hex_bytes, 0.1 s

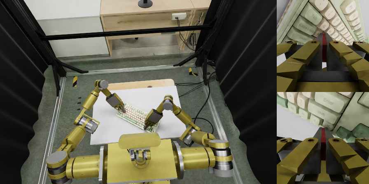R 28 1266 415, -47 82 -33, 88 42 -20, 0. L -152 1265 565, 50 82 -28, 86 -43 26, 0. Camera 1312, -2 86 51, 100 2 0

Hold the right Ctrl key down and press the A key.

800800800800800800FFF7F98137F87FD7FE809FFF
